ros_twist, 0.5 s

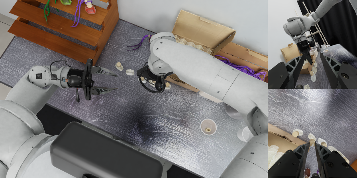R 348 -4 79, 0 0 -100, -50 87 0, 18. L 249 116 189, 32 -95 6, -87 -32 -38, 47. Camera 115 -17 823, 21 10 -97, 41 -91 0

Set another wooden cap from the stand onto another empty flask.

right_twist: {linear: {x: 0.003, y: 0.002, z: -0.017}, angular: {x: 0.00, y: 0.00, z: 0.00}}
right_gripper: {position: 0.012}
left_twist: {linear: {x: 0.000, y: 0.000, z: 0.000}, angular: {x: 0.00, y: 0.00, z: 0.00}}
left_gripper: {position: 0.047}
